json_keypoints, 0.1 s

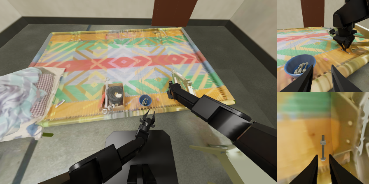R 530 -305 36, 4 -36 -93, 10 -93 36, 20. L 389 -86 100, 90 -44 0, -44 -90 1, 34. Base. Camera 216 25 699, 48 -4 -87, -3 -100 3
{"right": {"points": [525.5, -261.7, 147.9, 527.6, -286.0, 28.7, 531.8, -323.2, 43.1]}, "left": {"points": [281.0, -33.3, 99.9, 376.7, -110.4, 99.8, 400.5, -62.1, 99.4]}, "base": [0.0, 0.0, 0.000]}

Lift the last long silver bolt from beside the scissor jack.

{"right": {"points": [525.9, -262.9, 147.8, 528.0, -286.9, 28.5, 532.3, -324.7, 43.1]}, "left": {"points": [280.9, -33.3, 100.0, 376.6, -110.8, 99.7, 400.7, -61.6, 99.4]}, "base": [0.0, 0.0, -0.001]}
